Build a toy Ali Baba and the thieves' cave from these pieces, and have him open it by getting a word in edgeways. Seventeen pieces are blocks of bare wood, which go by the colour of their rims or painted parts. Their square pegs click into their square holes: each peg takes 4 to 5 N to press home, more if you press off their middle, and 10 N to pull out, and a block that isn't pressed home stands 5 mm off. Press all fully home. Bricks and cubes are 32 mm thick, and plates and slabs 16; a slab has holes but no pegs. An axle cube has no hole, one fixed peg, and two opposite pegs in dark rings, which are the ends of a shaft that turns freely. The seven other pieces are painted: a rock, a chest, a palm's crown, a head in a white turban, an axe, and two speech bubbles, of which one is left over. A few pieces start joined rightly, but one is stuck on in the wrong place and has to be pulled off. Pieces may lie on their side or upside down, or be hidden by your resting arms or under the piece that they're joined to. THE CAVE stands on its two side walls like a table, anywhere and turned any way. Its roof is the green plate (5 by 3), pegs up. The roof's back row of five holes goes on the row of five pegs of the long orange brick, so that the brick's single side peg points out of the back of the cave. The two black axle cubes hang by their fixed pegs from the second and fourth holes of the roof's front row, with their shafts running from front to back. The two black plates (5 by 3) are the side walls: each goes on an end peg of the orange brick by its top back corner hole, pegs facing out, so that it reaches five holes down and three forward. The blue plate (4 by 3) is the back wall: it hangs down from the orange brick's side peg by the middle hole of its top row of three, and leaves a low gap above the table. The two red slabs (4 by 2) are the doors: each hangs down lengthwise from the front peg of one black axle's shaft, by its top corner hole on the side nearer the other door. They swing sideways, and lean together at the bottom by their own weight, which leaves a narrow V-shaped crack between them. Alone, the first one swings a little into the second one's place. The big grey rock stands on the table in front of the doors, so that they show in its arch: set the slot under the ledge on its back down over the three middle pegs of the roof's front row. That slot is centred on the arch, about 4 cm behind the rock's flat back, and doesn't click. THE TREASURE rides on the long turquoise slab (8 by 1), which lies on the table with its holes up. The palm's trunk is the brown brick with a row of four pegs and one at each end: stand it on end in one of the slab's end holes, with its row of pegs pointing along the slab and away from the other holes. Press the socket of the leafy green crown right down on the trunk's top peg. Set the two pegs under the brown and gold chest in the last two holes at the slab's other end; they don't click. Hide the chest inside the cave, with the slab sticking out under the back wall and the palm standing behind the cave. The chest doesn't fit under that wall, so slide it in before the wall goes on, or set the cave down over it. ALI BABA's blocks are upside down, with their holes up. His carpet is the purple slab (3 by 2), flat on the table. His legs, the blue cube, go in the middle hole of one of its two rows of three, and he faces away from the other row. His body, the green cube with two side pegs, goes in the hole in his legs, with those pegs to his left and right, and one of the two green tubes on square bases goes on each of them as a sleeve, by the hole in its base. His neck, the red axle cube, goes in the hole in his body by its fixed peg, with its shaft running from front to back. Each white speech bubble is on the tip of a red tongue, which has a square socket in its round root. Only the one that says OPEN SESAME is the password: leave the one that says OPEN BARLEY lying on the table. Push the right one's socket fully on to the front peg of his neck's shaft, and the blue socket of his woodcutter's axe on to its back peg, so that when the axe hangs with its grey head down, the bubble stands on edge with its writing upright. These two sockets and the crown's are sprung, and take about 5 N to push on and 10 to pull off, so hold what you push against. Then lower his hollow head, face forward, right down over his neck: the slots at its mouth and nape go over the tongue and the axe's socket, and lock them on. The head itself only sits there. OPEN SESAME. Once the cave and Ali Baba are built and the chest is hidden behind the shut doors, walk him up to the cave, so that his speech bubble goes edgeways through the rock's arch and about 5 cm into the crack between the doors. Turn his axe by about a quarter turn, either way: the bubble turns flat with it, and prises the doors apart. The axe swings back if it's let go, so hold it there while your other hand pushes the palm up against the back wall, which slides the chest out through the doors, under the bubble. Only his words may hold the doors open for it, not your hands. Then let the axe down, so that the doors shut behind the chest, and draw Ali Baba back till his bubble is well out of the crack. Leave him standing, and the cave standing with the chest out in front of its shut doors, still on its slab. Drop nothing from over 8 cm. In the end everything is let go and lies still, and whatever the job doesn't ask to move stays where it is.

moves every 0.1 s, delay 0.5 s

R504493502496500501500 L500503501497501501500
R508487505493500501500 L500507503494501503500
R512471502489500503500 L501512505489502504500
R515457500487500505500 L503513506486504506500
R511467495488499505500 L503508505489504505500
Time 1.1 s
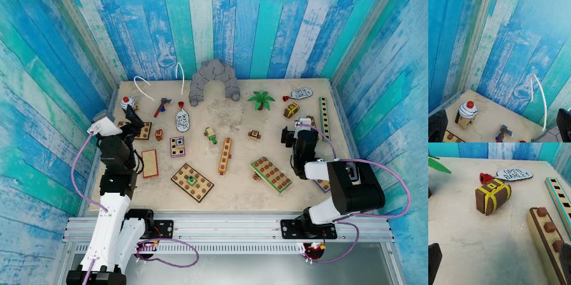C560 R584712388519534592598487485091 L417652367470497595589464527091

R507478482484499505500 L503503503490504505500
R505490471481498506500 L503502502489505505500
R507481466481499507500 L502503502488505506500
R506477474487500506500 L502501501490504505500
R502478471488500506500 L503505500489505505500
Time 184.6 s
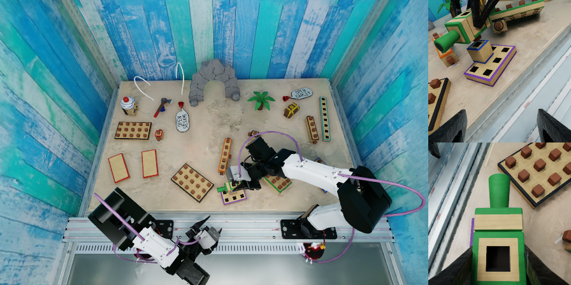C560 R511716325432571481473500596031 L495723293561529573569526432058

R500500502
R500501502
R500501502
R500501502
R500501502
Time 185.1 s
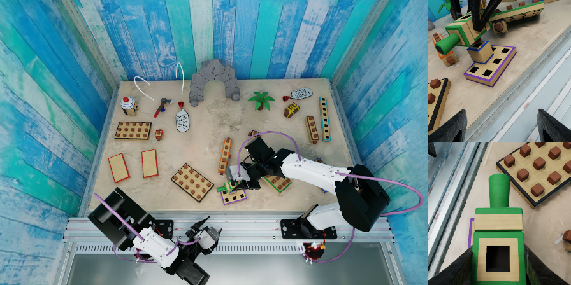C560 R511717325432571481474501597031 L495722293562528573569525432058

R500501502
R500501502
hold
hold
hold
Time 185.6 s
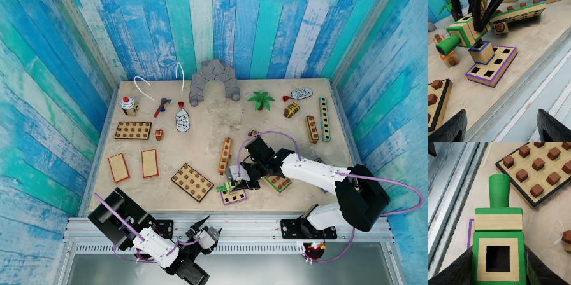C560 R511717325432571481474501597031 L495722293561528574569527433058

hold
hold
hold
R500500501
R499501501501499501490
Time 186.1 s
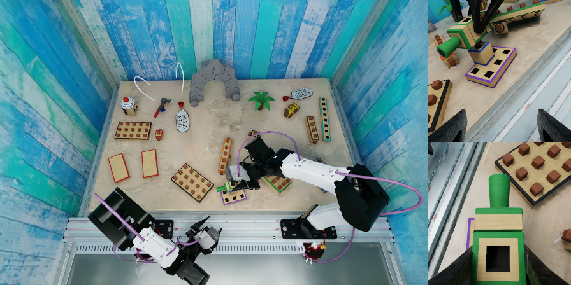C560 R511717325433572482475501597031 L495722293561528574569526433058

hold
hold
hold
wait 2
R501501499
R502502498
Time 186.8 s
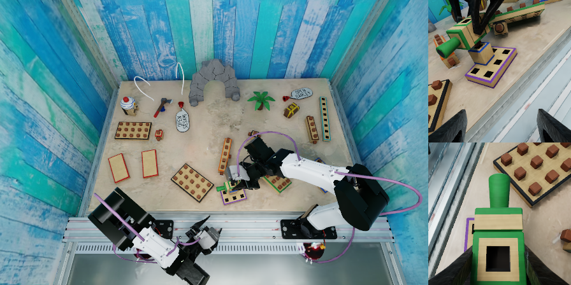C560 R510717326432572482475500597031 L495722293561528574569526433058

R502502498
R502502498
R502501498
R502501499
R502500499
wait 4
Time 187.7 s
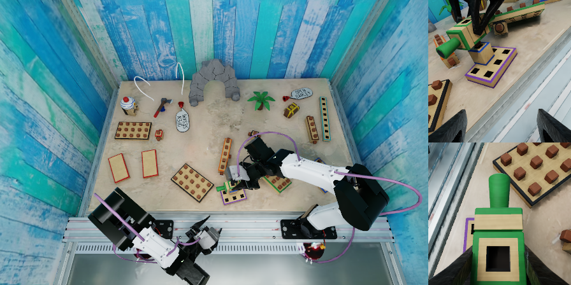C560 R510718326432572482474500597031 L495722293561528574569526433058

hold
hold
hold
hold
hold
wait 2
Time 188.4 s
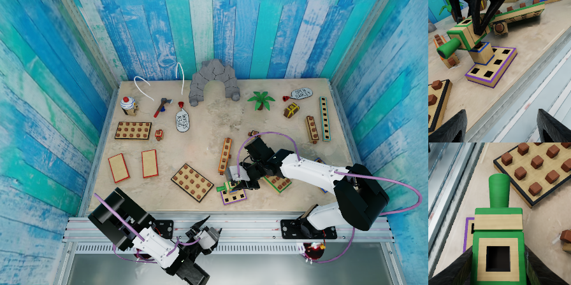C560 R511718325433571482473500596031 L495722293561528574569526433058

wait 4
R500501499
R500503499
R500505500
R499506501
R498506502
R498507503
R499507503
R500508504
R500507504
R501508504
R501508503
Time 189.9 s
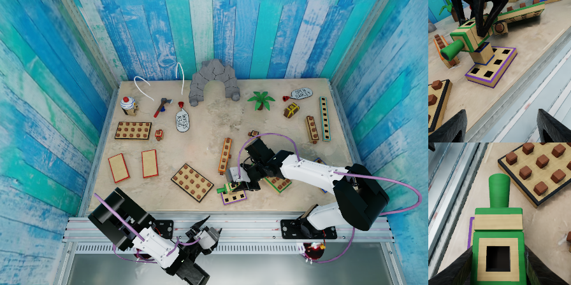C560 R511718324432571481473500596031 L495722293561528574569526433058

R500508503
R500507503
R501508503
R501508503501501497490
R501507503501501497490
R501508504501501497490
R501508504501501497490
R501508504501501497490
R501508504501501497490
R501508505501501497490
R501508505501501497490
R501507504501501498490
R501507504501501497490
R501507504501501497490
R501507504501501497490
R501507504501501497490
R501507504501501497490
R501507504501501498490
R502507504501502497490
R503507503501502497490
R503507503501502497490
R503507503501502497490
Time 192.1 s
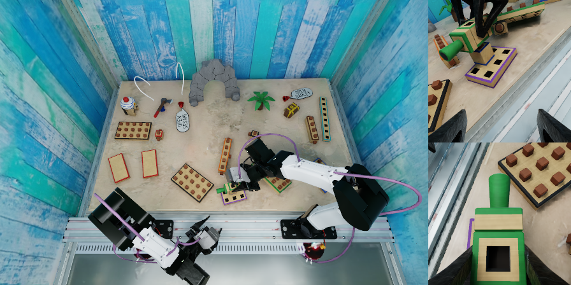C560 R510718324431570480472500596031 L495722293561528574569526433058

R503505503501502497490
R503504503501502496490
R504503503501502496490
R504502503501502496490
R504502503501502496490
R503502504501502496490
R503501504502502496490
R503501504502502496490
R503501504502502496490
R503501504502502497490
R503501504502502496490
R503501503501502497490
R503501503501502497490
R503501502501501497490
R503501502501501497490
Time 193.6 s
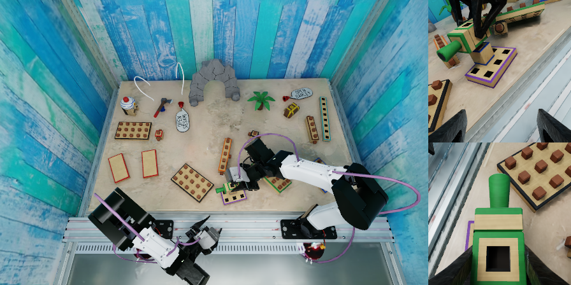C560 R510718325431569480472499596031 L495722293561528574569526433058

R504500502501501497490
R505498501
R505498500
R504498498
R502498497
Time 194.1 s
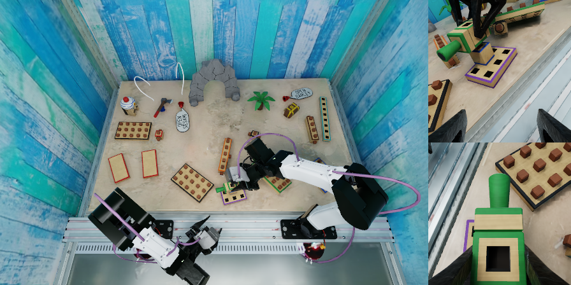C560 R510718325431570481473499596031 L495722293561528574569526433058

R501499498
R500499499
R500499500
R501500502
R502500503
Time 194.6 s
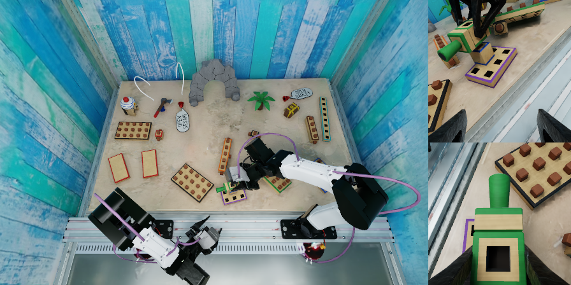C560 R510718325432570481472499596031 L495722293561528574569526433058

R503500502
R504500501
R504501499
R504501497
R502501497
R501502498
R500502499
R500502500
R501503501
R502503502
R504503501
R505504501
R504504499
R503504497
R502505497
R502505499
R503506499
R503506499
R503506499
R503506500
R503506499
R503506499
R503506499
R503506500
R503506499
R503506499
R503506499
R504506499
R504507499
R504507499500501497490
R505507499499502497490
R505508499499502497490
R506508499499502496490
R506508499499502496490
R506508499499502496490
R506508499499502496490
R506508499499502496490
R506508499499502496490
R506508499499502496490
R506508499499502496490
R506508499499502496490
R506508499499502496490
R505506499499502497490
R505503499500502497490
R504500499500502497490
R503498500
R503495500
R502493501500501498490
R502493501
R502493501
R501493500
R501493500
R500493500
R500493500
R501493500
R501493500
R500493500
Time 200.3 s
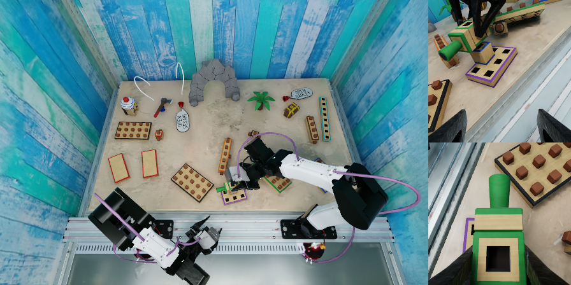C560 R510718325433572482473499596031 L495722293561528574569526433058

R500493500
R501493500
R500493500
R500493500
R500493500
R501493500
R501493500
R500493500
R500493500
R500493500
R499493500
R499493500
R499493500
R499493499
R499493499
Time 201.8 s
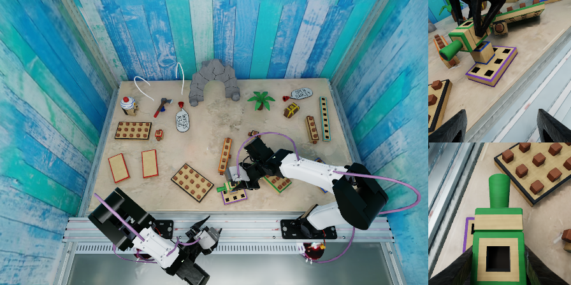C560 R511718326433572482473499596031 L495722293561528574569526433058

R499494500
R499494499
R500492499
R501490499
R501489499
R500488499
R498488500501500503490
R497488501501500504490
R496489502501499504490
R495491501501499505490
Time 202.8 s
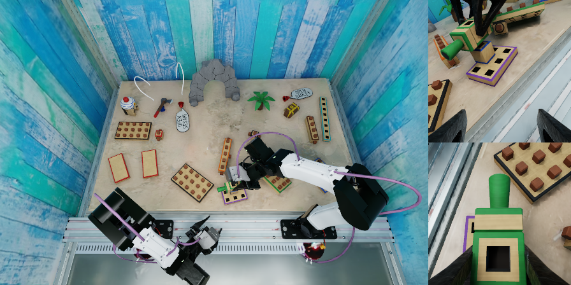C560 R512718325435574482474500596031 L495722293561528574569526433058

R495492501501499505490
R495493501501499505490
R496494501501499505490
R496495501501499505490
R496495501501499505490
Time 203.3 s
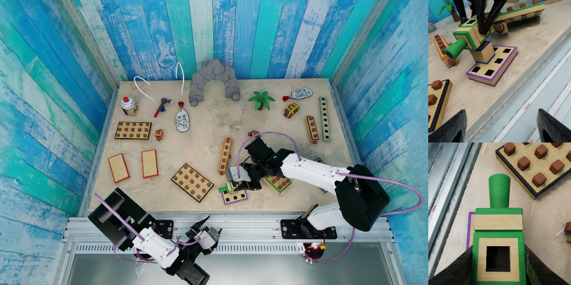C560 R512718325436575483474500597031 L495722293561528574569526433058

R496495501501499505490
R496495500501499505490
R496495500501499505490
R496495500501499504490
R496495500500499504490
R496495500500499504490
R496495500500499504490
R496495500500499504490
R496495500500499504490
R496495500500499504490
R496495499500499504490
R496495499500499504490
R496495499500499504490
R496496499500499504490
R496496499500499504490
R496495498500499504490
R497496498500499503490
R497496498500499503490
R497496498500499503490
R497496498499499503490
R498496498
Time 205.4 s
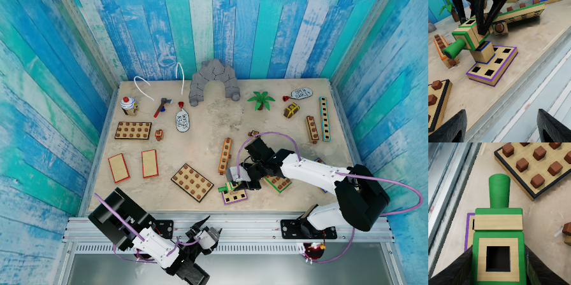C560 R512718326435574483474499597031 L495722293561528574569526433058

R498496498
R498496498
R497496498499499503490
R497495498499499503490
R498495499499500503490
R498495499499500503490
R498494499499499503490
R498495499499499503490
R498494499499499503490
R498494499499500503490
R498495499499499503490
R498495499499499503490
R498495499499499503490
R498495499499499503490
R497495499499499503490
R498495499
R498496499
R498496500
R498496500
R498497500
R498497500
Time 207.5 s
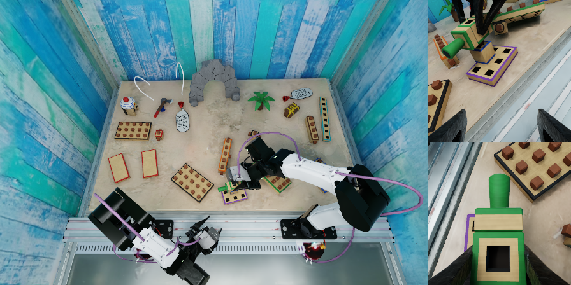C560 R512718326434573483474500597031 L495722293561528574569526433058

R499497500
R498497500
R499497500
R499497500
R499497500
R499497500
R499497500
R499497500
R499497500
R499498500
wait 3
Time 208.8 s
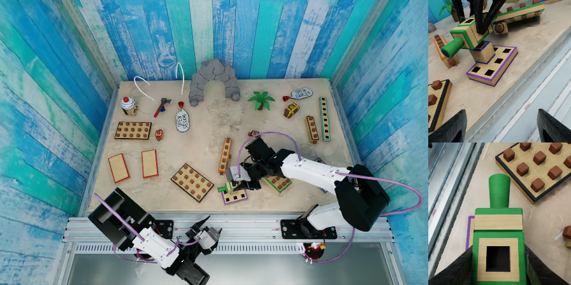C560 R512718325434572482474500596031 L495722293561528574569526433058

R499500501
R499501501
R500501502
R500502502
R500502502
R499502501
R500502501
R500502501
R500502501
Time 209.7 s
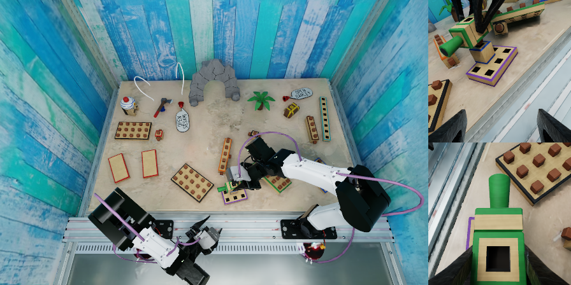C560 R512717325433572482473499596031 L495722293561528574569526433058

R500502501
R500502500
R500502500
R500502500
R500502500
R500502500
R500502500
R500502500
R500502500
R500502500
R500502500
R500502500
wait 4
R500501500
R500502500499501499490
R500504500
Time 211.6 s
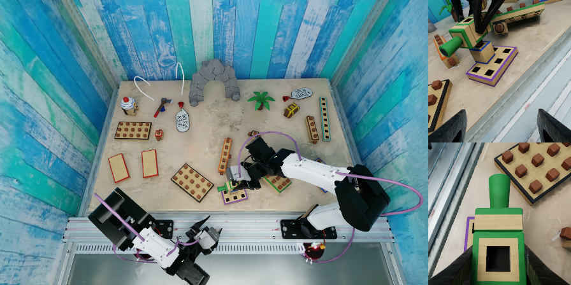C560 R511717326433572482473499596031 L495722293561528574569526433058

R500504500
R500505500499500499490
R501505499498500498490
R501504499
R500500500500500500490
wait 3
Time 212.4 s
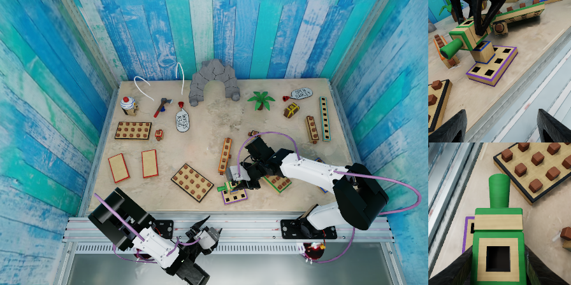C560 R511718326433572482473499596031 L495722293561528574569526433058

R501501500
R502502500500500498490
R503503499
R504503499500501497490
R504504499499501497490
R505505499499501496490
R505506499499501496490
R506507499499501495490
R506508499498501495490
R506509499498501495490
R506509499498501495490
R506509499498501495490
R506509499499501494490
R506509498499501494490
R506509498499501494490
R506509499499501494490
R507509500499502494490
R507509500499502494490
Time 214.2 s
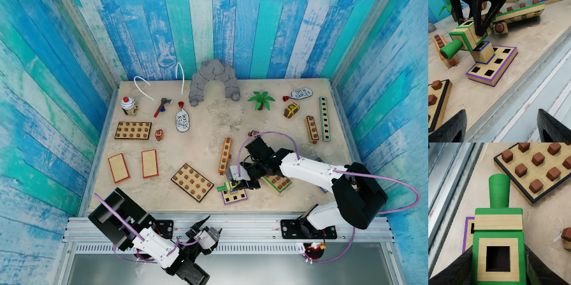C560 R511718326433572481473500596031 L495722293561528574569526433059

R507509499499501494490
R506509499499501494490
R506509499499501494490
R506509499499501494490
R507509499499501494490
R507509500499502494490
R500500500500500500490
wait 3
R501500500
R502500500
R502499500501500499490
R502499499
R503498499
R503498499
R503498499
R503498499
R503498499
R503498499
R503498499
R503498499
R502498499
R502498500
R502498500
R501498501
R501498501
R501498501
R501498501
R501498501
R501498501
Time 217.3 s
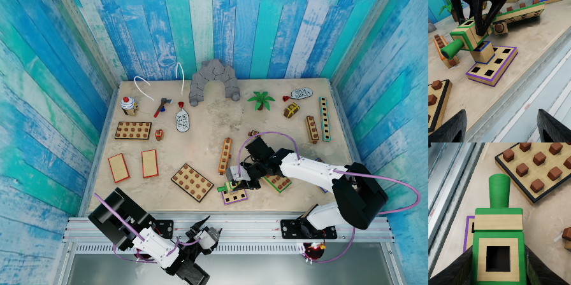C560 R511718326433572481473500596031 L495722293561528574569526433059

R500498501
R500498501
R499498501
R499498501
R498498502
R498498502
R498498501
R498498502
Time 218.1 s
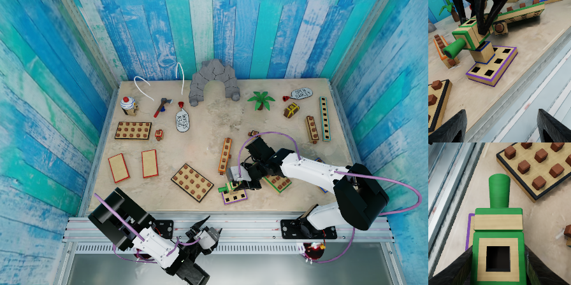C560 R512718325434573481473500596031 L495722293561528574569526433059

R498498502
R498498501
R498498502
R498498502501501501490
R498498502
R497498502
R497498502
R497498501
R497498502
R497498502
R497498502
R497498501
R497498501
R497498502
R498498502
R498498502
R497498502
R497498501
R497498501
R498498502
R498498502
R498498502
R497498501
R497498501
R497498502
R498498502
R498498502
R497498502
R497498501
R497498501
R497498502
R497497504500502502490
R495496506501502503490
R495496505501502503490
R495496504501502503490
R495496504501502503490
R495497504
R497498503500501502490
R498499501500500501490
R498499501
R498499501
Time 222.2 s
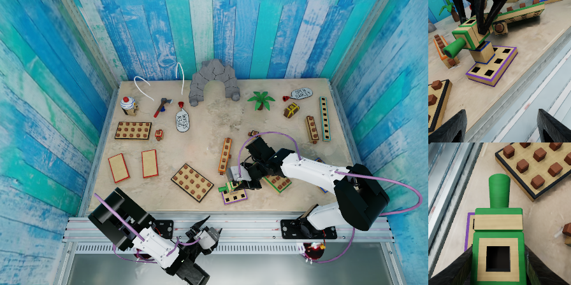C560 R512718326434573482473500596031 L495722293561528574569526433059

R498499501
R498499501
R498499501
R498499501
R498499501
R498499501
R498499501
R498499501
R498499501
R498499501
R498499501
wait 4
R500502499
R500503499498500499490
R500505499
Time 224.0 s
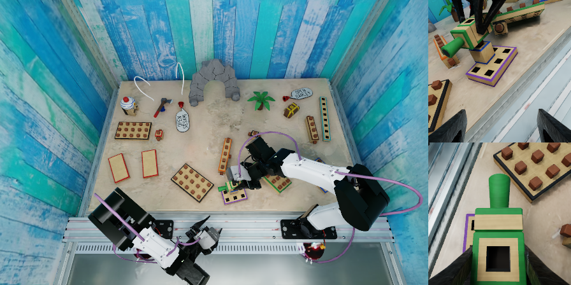C560 R512718326433573483474499596031 L495722293561528574569526433059

R501505498497500498490
R501505498
R501505498498501498490
R501505498
R502505499498501498490
R502505499
R502505499
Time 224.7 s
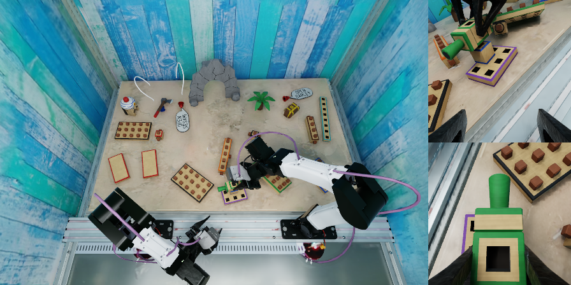C560 R512719326434573482473500596031 L495722293561528574569526433059

R502503498
R502503499
R502503499
R502503499
R502503499
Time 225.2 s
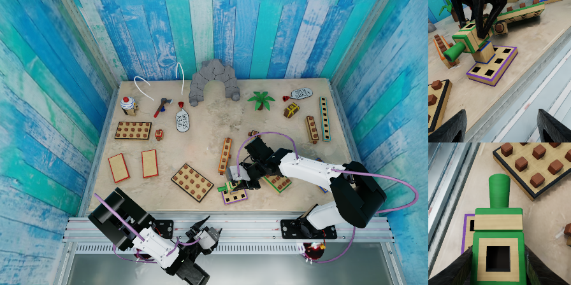C560 R512720326434573481474502597031 L495722293561528574569526433059

R502503498
R502503499
R502503499
R502503499
R502503498
R502503498
R502503499
R502503499
R502503499
R502503499
R502503499
R502503499
R502503499
R502503499
R502503499
R502502499
R502502499
R502502499
R503505498
R504507498501501499490
R506510497502501499490
R509513496503501499490
R511516495503501498490
R513516494504501497490
R515519493502502495490
R517522492500502493490
R516522493499502492490
R518524492498501490490
R519527491498502489490
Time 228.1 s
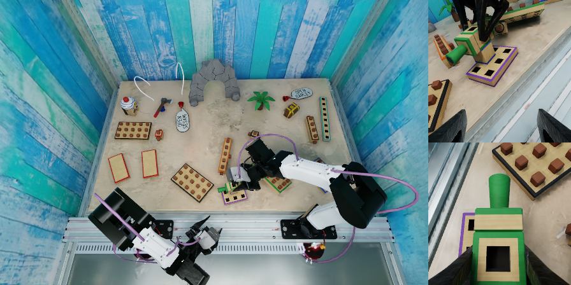C560 R512721326432572483475499597031 L495722293561528574569526433059

R520528490498502488490
R522530490497502487490
R524533490497502486490
R525534490497502486490
R524533489497502486490
R524533489497502486490
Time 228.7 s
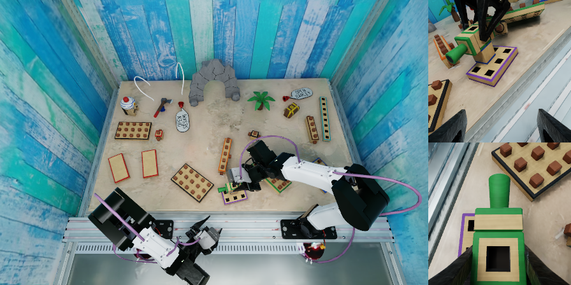C560 R512721326431571484475498597031 L495722293561528574569526433059

R524533489497502486490
R524533489497502486490
R524533489497502486490
R524533489497502486490
R524533490498502486490
R524533489498502486490
R524533490498502486490
R525533490498502486490
R525533490498502486490
R524534490497502486490
R517524493498502490490
R510514496499501494490
R505507497499500497490
R501501499500500499490
R502502499
R502502499
R502503500
R502503500
R502502500
R502503500
R502503500
R502503500
R502502500
R502503500
R502502500
R502502500
R502503500
R502502500
R502502500
R502503500
R502502500
R502502500
R502502500
R502503500
R502502500
R502502500
R502502500
R502502500
R502502500
R502503500500500498525
R502502500500500499525
R502502500500500499522
hold
R500498500
R500498499
R499497499
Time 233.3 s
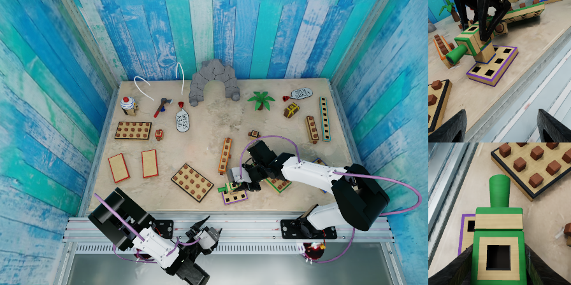C560 R512722326431571484476499597044 L495722293561528574569526433059

R499498499
R499497500
R500497500
R500497500
R499497499
R499497499
R499497500
R499497500
R499497500
R499497500
R499497500
R499497500
R499497500
R499497500
R499497500
R499497500
R499497500
R499497499
R499497499
R499497500
R499497500
R499497500
R499497499
R499497499
R506490501
R513483503
R519475504
R521468504501498502500
R520468503499500501500
R519471501496502500500
R520474503492507498500
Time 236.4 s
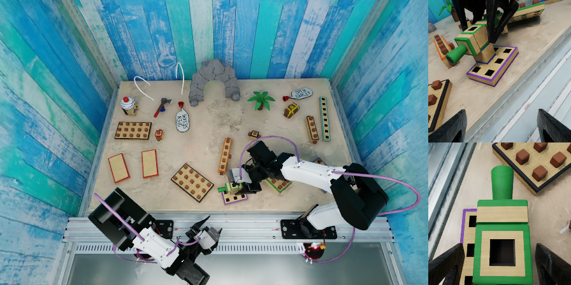C560 R514722326433572484476500597055 L495722293561528574569526433059

R521475505490511497500
R523476507488515495500
R526477508486518494500
R529481508484521493536
R531485508483522492536
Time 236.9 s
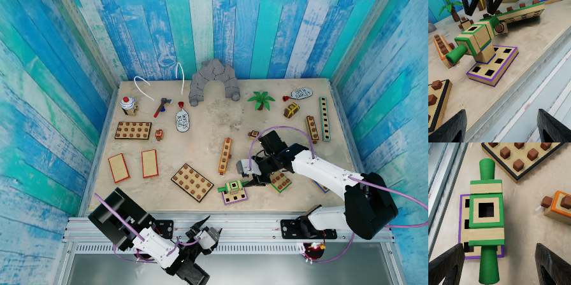C560 R522713331433574489482498598055 L495722293561528574569526433059

R532492506482523491518
R532495505482523490500
R533501505481523490500
R533504505481523491500
R533508504481523491500
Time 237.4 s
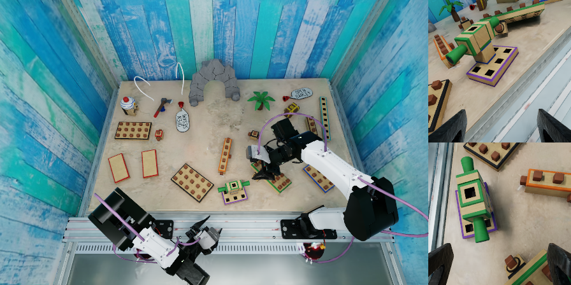C560 R532704338436577494505512599090 L495722293561528574569526433059

R532509503481522492500
R530511502482521492500
R528512502483519493500
R520509499487514495500
R517509498488512495500
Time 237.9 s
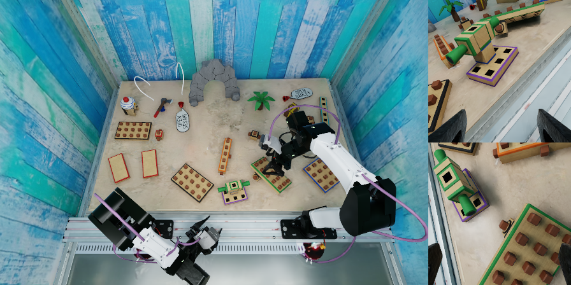C560 R543703342442581497532526591090 L495722293561528574569526433059

R515508498490511496500
R514509498490510496500
R513509497490509497500
R511509496491508497500
R510508495491507498500
